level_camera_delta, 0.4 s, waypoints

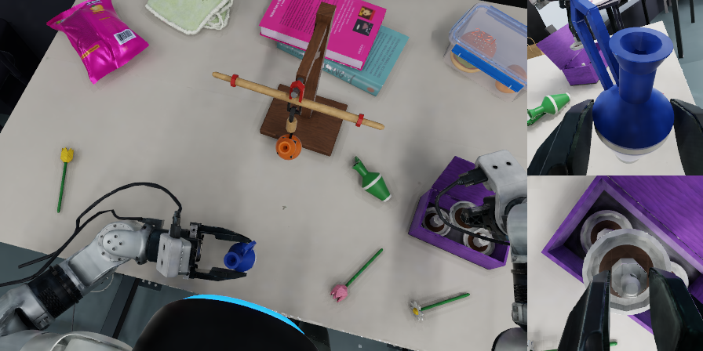R 332 586 167, -7 95 30, 98 0 21, 19. L -32 559 95, 99 6 -13, -14 31 -94, 42. Camera 693, 0 93 37, 100 0 0

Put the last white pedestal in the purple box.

R510507497503516501487 L500500500500500500486
